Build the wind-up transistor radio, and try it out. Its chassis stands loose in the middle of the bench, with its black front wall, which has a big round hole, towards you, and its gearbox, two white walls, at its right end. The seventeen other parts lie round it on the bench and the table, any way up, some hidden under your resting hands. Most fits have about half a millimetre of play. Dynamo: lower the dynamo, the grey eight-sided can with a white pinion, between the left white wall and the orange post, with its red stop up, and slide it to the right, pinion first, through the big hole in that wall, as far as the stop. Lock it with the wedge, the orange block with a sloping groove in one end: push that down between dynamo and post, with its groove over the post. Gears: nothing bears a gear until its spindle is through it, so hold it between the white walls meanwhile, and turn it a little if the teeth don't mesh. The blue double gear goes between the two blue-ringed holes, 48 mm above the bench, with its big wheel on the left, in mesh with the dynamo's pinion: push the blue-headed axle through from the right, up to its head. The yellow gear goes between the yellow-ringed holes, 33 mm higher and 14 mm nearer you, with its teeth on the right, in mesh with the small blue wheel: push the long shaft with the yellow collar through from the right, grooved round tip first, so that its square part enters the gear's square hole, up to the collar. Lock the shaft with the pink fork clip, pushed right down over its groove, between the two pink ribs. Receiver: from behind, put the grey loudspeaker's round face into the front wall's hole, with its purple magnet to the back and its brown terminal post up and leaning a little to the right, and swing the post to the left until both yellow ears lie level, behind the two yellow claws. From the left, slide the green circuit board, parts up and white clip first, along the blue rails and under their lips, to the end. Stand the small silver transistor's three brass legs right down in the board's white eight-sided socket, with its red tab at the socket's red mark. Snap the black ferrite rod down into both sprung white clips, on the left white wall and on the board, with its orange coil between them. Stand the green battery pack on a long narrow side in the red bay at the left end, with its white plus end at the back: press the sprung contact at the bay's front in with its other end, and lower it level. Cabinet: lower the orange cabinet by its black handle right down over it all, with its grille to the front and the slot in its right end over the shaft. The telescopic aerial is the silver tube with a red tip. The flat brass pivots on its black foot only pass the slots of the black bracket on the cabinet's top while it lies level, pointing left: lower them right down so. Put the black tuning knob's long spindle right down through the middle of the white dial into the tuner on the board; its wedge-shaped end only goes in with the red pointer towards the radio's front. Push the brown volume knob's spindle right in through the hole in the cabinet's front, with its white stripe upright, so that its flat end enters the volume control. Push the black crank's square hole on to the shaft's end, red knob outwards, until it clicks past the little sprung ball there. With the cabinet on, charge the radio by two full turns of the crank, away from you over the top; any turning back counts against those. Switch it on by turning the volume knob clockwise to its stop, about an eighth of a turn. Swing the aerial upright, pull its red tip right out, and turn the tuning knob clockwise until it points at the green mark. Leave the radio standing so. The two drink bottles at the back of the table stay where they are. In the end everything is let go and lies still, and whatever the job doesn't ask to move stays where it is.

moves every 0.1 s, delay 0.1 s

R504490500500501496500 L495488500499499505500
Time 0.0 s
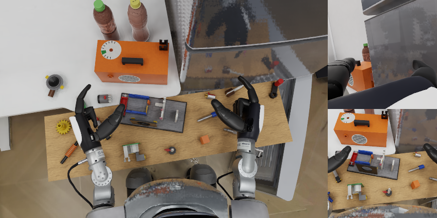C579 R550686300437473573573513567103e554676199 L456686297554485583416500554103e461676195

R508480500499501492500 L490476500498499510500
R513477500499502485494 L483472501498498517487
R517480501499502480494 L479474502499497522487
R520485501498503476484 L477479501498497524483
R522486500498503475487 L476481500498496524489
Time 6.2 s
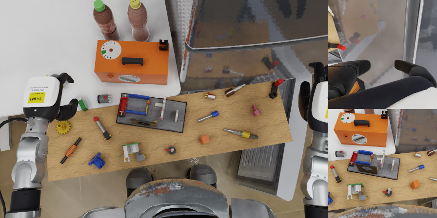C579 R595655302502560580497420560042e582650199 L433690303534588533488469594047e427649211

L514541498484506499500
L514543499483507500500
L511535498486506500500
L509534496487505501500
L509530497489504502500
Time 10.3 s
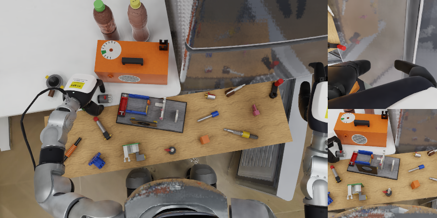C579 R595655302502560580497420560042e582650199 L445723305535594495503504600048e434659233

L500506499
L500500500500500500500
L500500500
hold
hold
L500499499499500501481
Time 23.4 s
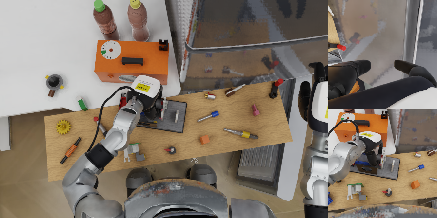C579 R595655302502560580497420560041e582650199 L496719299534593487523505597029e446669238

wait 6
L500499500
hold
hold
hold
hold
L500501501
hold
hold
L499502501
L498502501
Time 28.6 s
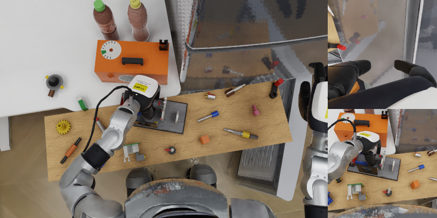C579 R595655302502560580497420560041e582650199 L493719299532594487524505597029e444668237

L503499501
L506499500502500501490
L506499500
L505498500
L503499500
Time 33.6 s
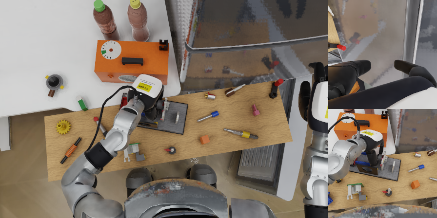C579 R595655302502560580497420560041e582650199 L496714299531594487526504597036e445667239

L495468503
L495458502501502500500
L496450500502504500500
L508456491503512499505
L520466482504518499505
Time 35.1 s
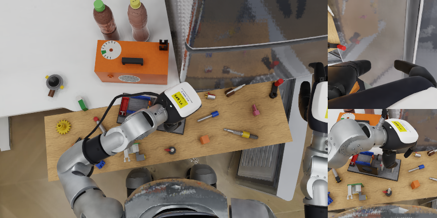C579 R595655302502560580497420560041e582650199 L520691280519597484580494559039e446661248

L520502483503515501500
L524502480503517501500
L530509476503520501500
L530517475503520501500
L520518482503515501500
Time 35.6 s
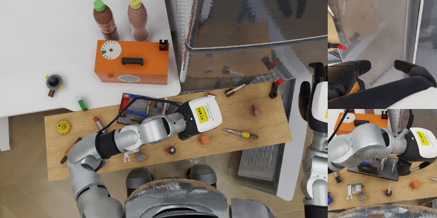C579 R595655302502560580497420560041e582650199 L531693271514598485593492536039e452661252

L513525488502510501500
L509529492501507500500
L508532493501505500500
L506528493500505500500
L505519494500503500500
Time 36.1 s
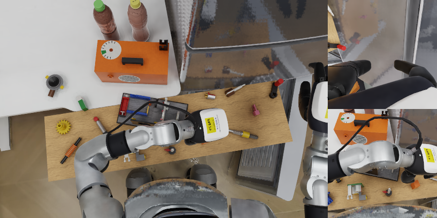C579 R595655302502560580497420560041e582650199 L535704268512598486596492526039e455664252

L504515496
L503513496
L502513496
L502511496
L503509496
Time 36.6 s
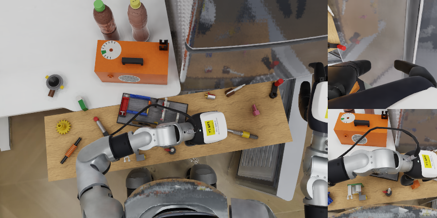C579 R595655302502560580497420560041e582650199 L535710268511599487597493525039e456665251

L503509496
L503509495
L502508495
L503505495
L503502495
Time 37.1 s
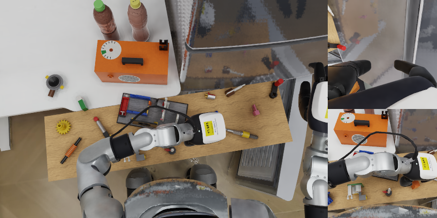C579 R595655302502560580497420560041e582650199 L535713268511599487597493525039e456666250

L503501495
L503500495
L503500495
L503500495
L502500496
L501500498
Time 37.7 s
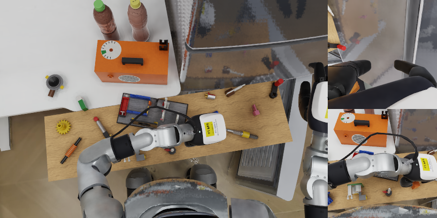C579 R595655302502560580497420560041e582650199 L536713267511598486597493524039e456666250

hold
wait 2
L500485500
L500470500
L488458503502495498500
L475455508505490495500
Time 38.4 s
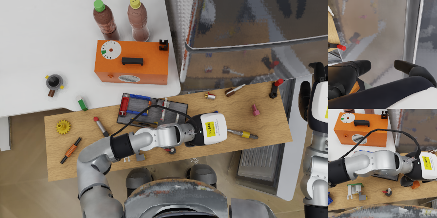C579 R595655302502560580497420560041e582650199 L535707267511599487597493525039e453665249

L466462510507487494500
L467467510507488494500
L469471510508488494500
L467474512509487494500
L466475513509487494500
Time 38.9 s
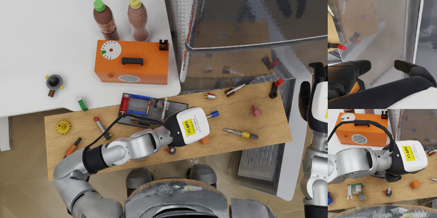C579 R595655302502560580497420560041e582650199 L519695270518598497589484542040e440661240

L467476514510488495500
L467476515510488495500
L467476513509488494500
L468477513509488494500
L468476513509488494500e484475462
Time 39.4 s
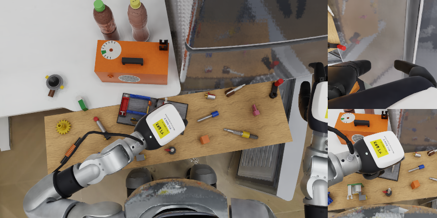C579 R595655302502560580497420560041e582650199 L503688274523597513579474556040e429653224

L467475514510487494500e489473461
L473478513509490496500
L474478514510491497500
L473478514509490496500
L465478514509488496500
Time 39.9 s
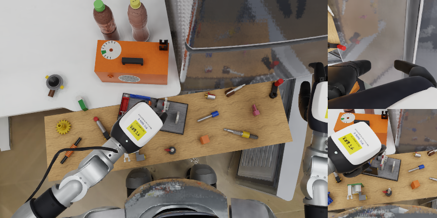C579 R595655302502560580497420560041e582650199 L490682277526593525567464565040e426644209

L464474516511488496500e507499465
L469477515510490498500e508507472
L467481514509490498500
L465485511506489498500
L462486510506488497500
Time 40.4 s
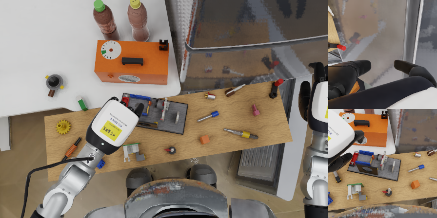C579 R595655302502560580497420560041e582650199 L476673282525587542552451570040e430643196

L462483511507488496500
L461484510507487496500
L462485510506487496500
L462485510505487496500
L461485510505487495500
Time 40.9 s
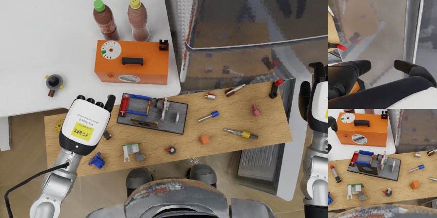C579 R595655302502560580497420560041e582650199 L460665286520581556537441572040e434646189

L460485509505487495500e506509495
L459485509506486495500e505510497
L459486509506486495500
L460488509505487495500
L458485510506486495500
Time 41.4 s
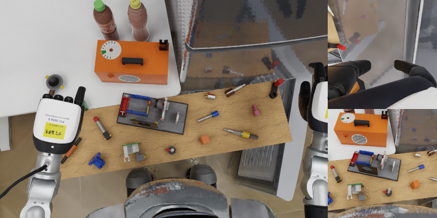C579 R595655302502560580497420560041e582650199 L445658290514573567519432571040e436649188

L457484510506485495500
L458485510506486495500
L457487509506486495500
L460489508506487495500
L465491507505488496500
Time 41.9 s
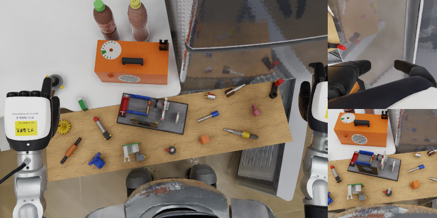C579 R595655302502560580497420560041e582650199 L429652294505565576502424565040e436651190

L471494506503490497500
L479497503501493498500
L483502503501494499500
L485506503501495499500
L485506503501495499500
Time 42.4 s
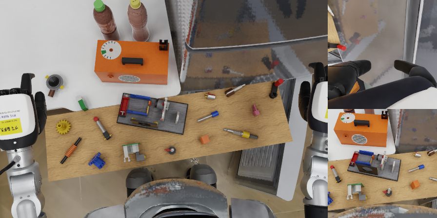C579 R595655302502560580497420560041e582650199 L421650295501561580492421560040e435653192

L485506502501496500500
L486505501501496501500
L487505501501496501500
L488504501500496501500
L489504502500496501500
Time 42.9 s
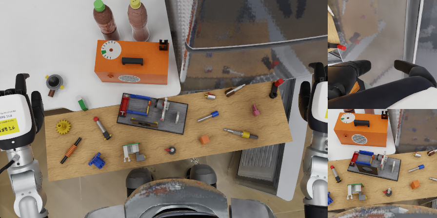C579 R595655302502560580497420560041e582650199 L417653296499559581488420558040e436655193

L491502501500497501500
L493501500
L495500499
L496499500
L496499500
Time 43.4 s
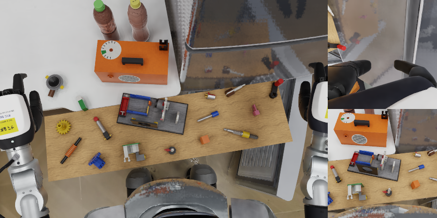C579 R595655302502560580497420560041e582650199 L416654296498558581486419557040e436656194

L496499500
L497499499
L498499499
L498498500
hold
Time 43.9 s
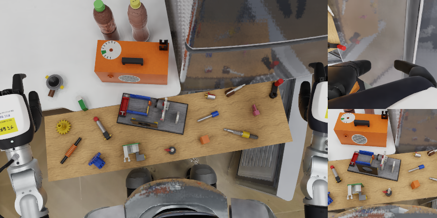C579 R595655302502560580497420560041e582650199 L415654296496559581487419558040e435655194

hold
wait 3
L506483498499502501500
L512466496498504502500
L527473494496509502500
L537491492495513503500
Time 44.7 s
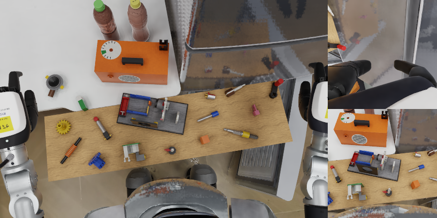C579 R595655302502560580497420560041e582650199 L418646295497561579492421561040e434652193

L541507490493514503500
L541513490493515503500
L541515490494514503500
L540518490493514503500
L528512493496510502500
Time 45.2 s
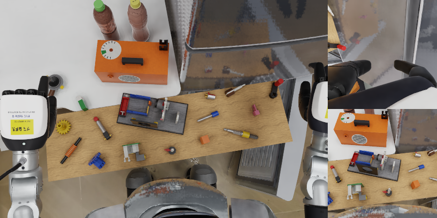C579 R595655302502560580497420560041e582650199 L435651292508569572509428569040e435649190

L528514493495510502500
L531517491494510502500
L538522489493513502500
L529518492494510501500
L529518492494510501500
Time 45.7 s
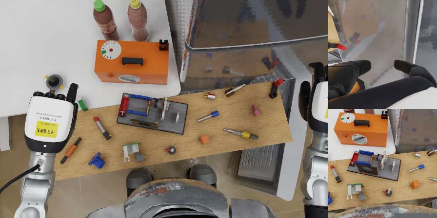C579 R595655302502560580497420560041e582650199 L447657289514575564524434572040e435647188

L532519491493511502500
L538524488491513503500
L528519491493509501500
L529519490493509501496e500505503
L532521490493510501500e498506506
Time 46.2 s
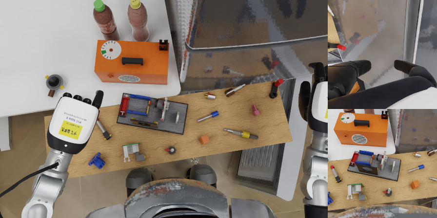C579 R595655302502560580497420560040e582650199 L458663286519581556537441572040e434646190

L539524488491513502500
L529520490492509501500
L529518490493509501500
L531519489493509501500
L538523487491512502500
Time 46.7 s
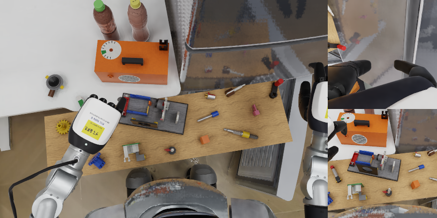C579 R595655302502560580497420560040e582650199 L472670283522586546551450570040e432647194

L528519489492509500500
L528520489492509500500e497509516
L531521488491509501500e498513520
L539525486490512502500
L529521485491509501500
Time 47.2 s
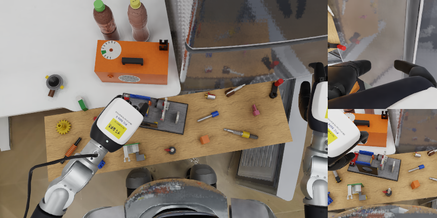C579 R595655302502560580497420560040e582650199 L485676281524590535564458565040e429650203

L528523485491509501500
L532522485491510502500
L536523485491512503500
L537527482488512503500
L538529481488512503500e517530531
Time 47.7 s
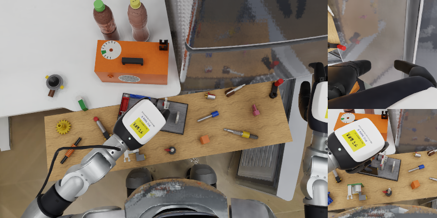C579 R595655302502560580497420560040e582650199 L497682278524594524574466558040e429655215

L539530480488513504500e522531532
L526523482491510504500
L526523482491511505500
L531522482491512504500
L539523482491515504500
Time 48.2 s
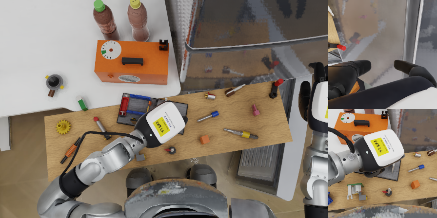C579 R595655302502560580497420560040e582650199 L510690276523597511582475551040e436664227

L538527479491515505500
L537528479491515505500
L530523481493513504500
L530522482493513505500
L532522482493513504500
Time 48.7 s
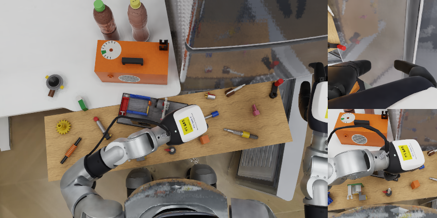C579 R595655302502560580497420560040e582650199 L522700272517598497591485539040e446669239

L529518483494512503500
L523518484495511503500
L522515486496510502500
L523513486496510501500
L517509487497508501500
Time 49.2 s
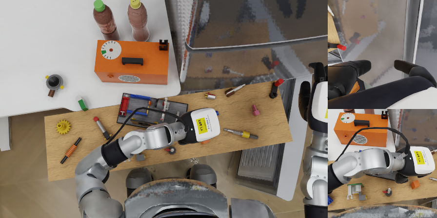C579 R595655302502560580497420560040e582650199 L531707270512599489595492530040e454670244

L513508488498507500500
L511507489499506499500
L510507490500505499500
L510505490500505499500
L510505490500505499500
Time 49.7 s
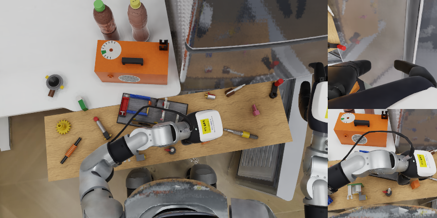C579 R595655302502560580497420560040e582650199 L533712269510599487596494528040e456670246

L510505489499505499500
L510504490499505499500
L510501490500505498500
L509499490500505498500
L509497490500504498500
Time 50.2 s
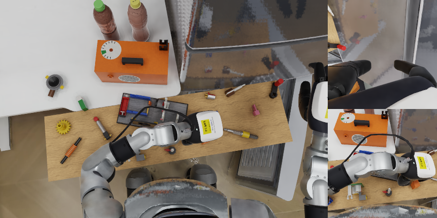C579 R595655302502560580497420560040e582650199 L534714269510599486596494527040e457670246

L508497490500504499500
L508497490500504499500
L508496490500504499500
L506496492500504499500
L504497495
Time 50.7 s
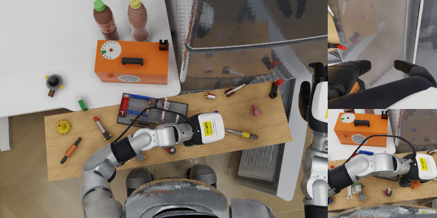C579 R595655302502560580497420560040e582650199 L535714268510599486597494525040e458671246

L503498496
L502498497
L502498499
hold
hold
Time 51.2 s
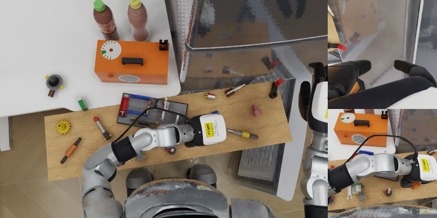C579 R595655302502560580497420560040e582650199 L536713267510598486597493523040e458670246

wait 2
L499504500
L499507501
L499506501
L498508502
L498509501
L499509501
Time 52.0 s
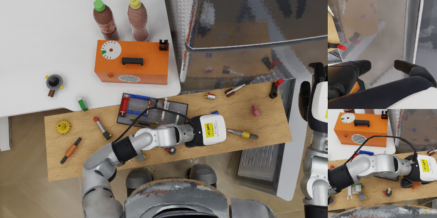C579 R595655302502560580497420560040e582650199 L536715267511598485597493523040e458670246

L499506501
L499504501
L498503501
L498502501
L498502501
L499502501
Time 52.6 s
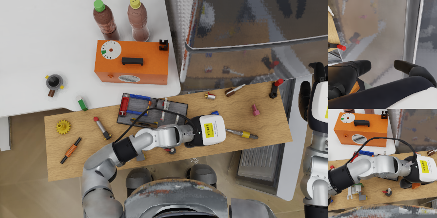C579 R595655302502560580497420560040e582650199 L536716267511598485597493523040e458671246

L499502501
hold
hold
L500500500500499500461
L500500500500499500461
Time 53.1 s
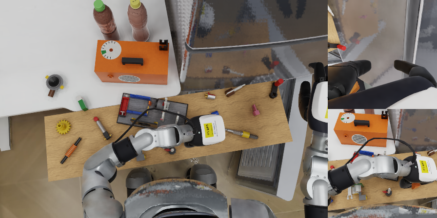C579 R595655302502560580497420560040e582650199 L536717267511598486597493523021e458671246

L500500500500499500485
L500500500500500500485
L500500500500500500485
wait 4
L500495500
L500490500
L500485500
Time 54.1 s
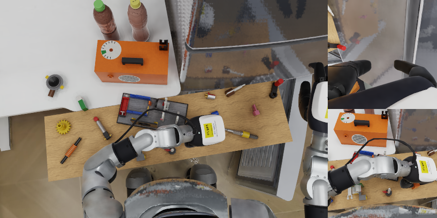C579 R595655302502560580497420560040e582650199 L535716267509599486597494523021e458671246

L502480500
L502464501
L502449501
L497439505500496497490
L492438507499492497490
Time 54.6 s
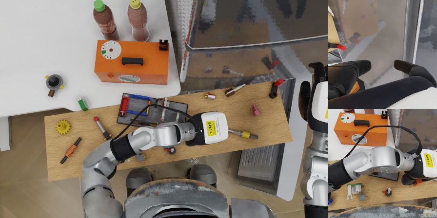C579 R595655302502560580497420560040e582650199 L535702268509599487597494525021e458668248

L482452514499486498490
L476465520499482498490
L482480517499486498490
L480487519500484498490
L476491521500482499490
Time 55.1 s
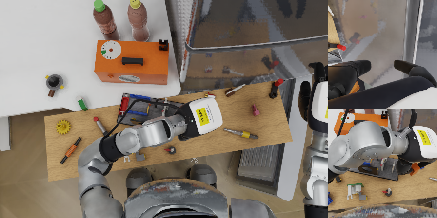C579 R595655302502560580497420560040e582650199 L527688273513598487590493543021e455666249

L470491527501478499490
L469490531502477499490
L468490531502476499490
L467490531502476500490
L466491531502476500490
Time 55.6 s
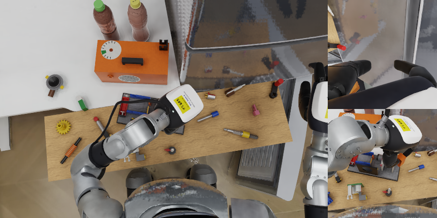C579 R595655302502560580497420560040e582650199 L514686282517598491572494569021e450667246

L465491531502476500490
L464492531502475500490
L464491531502475500490
L464499531502475500490
L463506531502475501490
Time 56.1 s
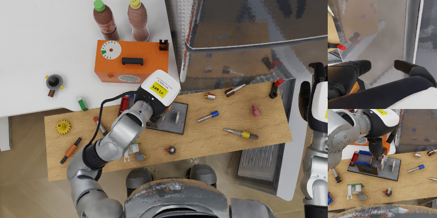C579 R595655302502560580497420560040e582650199 L501683292519598497546494588021e448667244

L473507523502483501490
L479515519502487501490
L484523515502491501490
L484527515502491502490
L489521512503494502490
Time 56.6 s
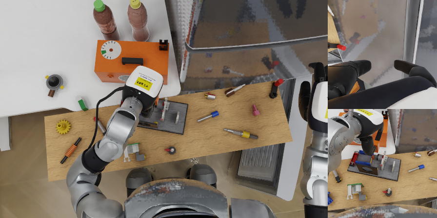C579 R595655302502560580497420560040e582650199 L493692297520598499529495596021e448669239

L492517510503496502490
L495515507503497502490
L496513506503498502490
L496510505503499502490
L496508505503499502490
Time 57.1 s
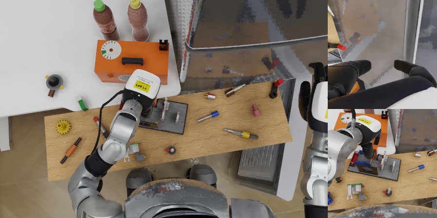C579 R595655302502560580497420560040e582650199 L492700298520598500526495596021e448672235

L496507505502500502490
L496508505
L496508504
L497507503
L498504503
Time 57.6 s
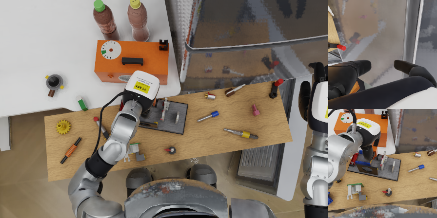C579 R595655302502560580497420560040e582650199 L491703299519598501526494596021e448672234

L498501503
L498500502
L498499502
L498499503
L498499503
L498499503
L498499503
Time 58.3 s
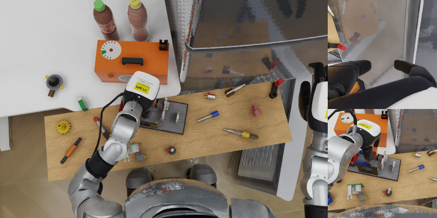C579 R595655302502560580497420560040e582650199 L491704299519598501526494596021e448673233

L498500502
L499500501
hold
hold
L501502501502499499490
L501504501503497499490
